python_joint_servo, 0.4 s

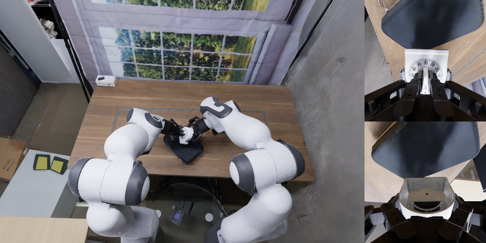R joints 12 9 1 -130 60 124 7, 475 15 183, -12 71 -69, -98 -17 0, 77. L joints -2 -4 -8 -143 -69 133 -102, 469 48 210, 13 -71 -69, 98 17 0, 9. Camera -112 33 1251, 53 1 -85, 3 -100 1
right.servo_j([0.216, 0.158, 0.026, -2.268, 1.048, 2.161, 0.119])
right.gripper.move(0.077)
left.servo_j([-0.037, -0.067, -0.140, -2.492, -1.213, 2.313, -1.777])
left.gripper.move(0.009)

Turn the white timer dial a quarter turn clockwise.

right.servo_j([0.215, 0.158, 0.030, -2.267, 1.051, 2.154, 0.115])
right.gripper.move(0.037)
left.servo_j([-0.048, -0.067, -0.137, -2.498, -1.237, 2.326, -1.254])
left.gripper.move(0.000)
